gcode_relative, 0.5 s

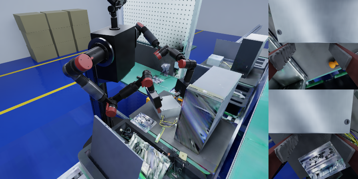R 388 -87 181, 24 19 -95, 63 -77 0, 65. L 521 26 188, -10 -12 -99, -63 77 -3, 66. Base. Camera 539 -849 857, -32 76 -56, 92 39 0

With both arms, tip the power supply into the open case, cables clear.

T1 G91 G1 X0.9 Y2.0 Z4.9 A0.0 B0.1 C0.0 S64.0
T2 G91 G1 X-2.9 Y-0.4 Z6.8 A-0.4 B0.6 C0.1 S65.3
